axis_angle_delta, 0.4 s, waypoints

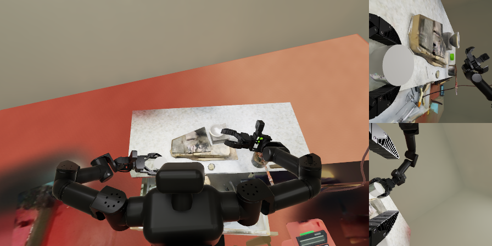R 399 -212 202, 14 97 22, 86 -1 -50, 104. L 332 125 16, 8 -93 -36, -100 -8 0, 77. Camera -156 -21 1214, 54 0 -84, -4 -100 -3

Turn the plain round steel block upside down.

right position: 0.0 0.0 0.0; rotation: -0.09 1.00 -0.04 0.1; gripper: 10.5
left position: 0.1 -0.1 0.4; rotation: -0.66 -0.73 0.21 0.4; gripper: 10.5
